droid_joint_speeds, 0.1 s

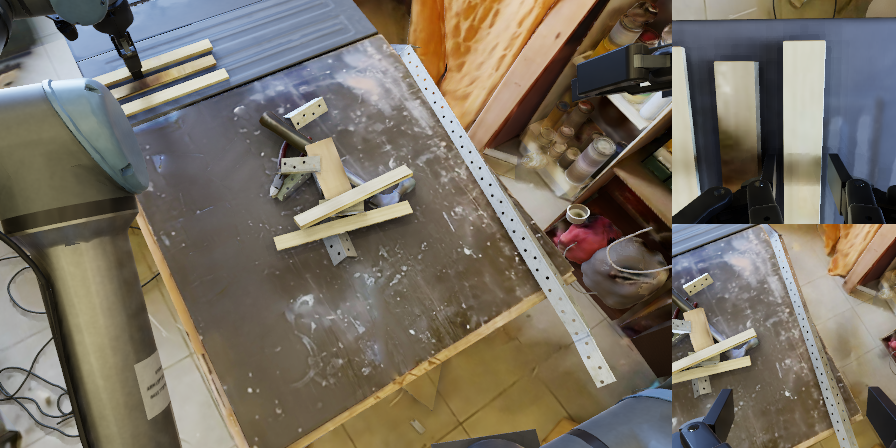R joints -73 -53 -112 -77 82 15, 369 -347 439, 49 -1 -87, -2 -100 -1, 87. L joints -82 -150 -45 -75 90 -105, 856 267 18, -1 0 -100, 92 39 -1, 37. Camera 91 -13 779, 43 -11 -90, -13 -99 6

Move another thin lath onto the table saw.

[0.00, 0.00, 0.00, 0.00, 0.00, 0.00, 0.00, -0.03, 0.21, 0.27, -0.56, 0.01, -0.03, 0.58]
